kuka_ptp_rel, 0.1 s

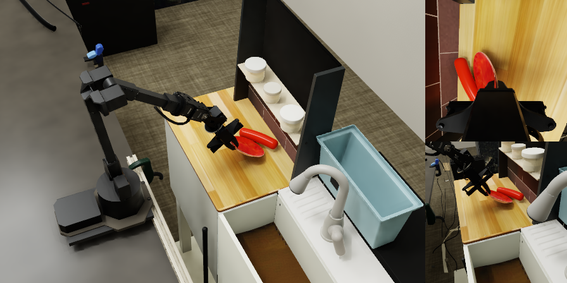R joints 5 -6 44 -1 22 88, 302 21 59, 49 -1 -87, -86 -14 -49, 5. Camera -106 -815 1030, 27 64 -72, 92 -39 0

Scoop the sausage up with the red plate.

PTP_REL {A1 1.03, A2 0.90, A3 -1.10, A4 -0.41, A5 0.22, A6 2.16}
GRIP(0.0)
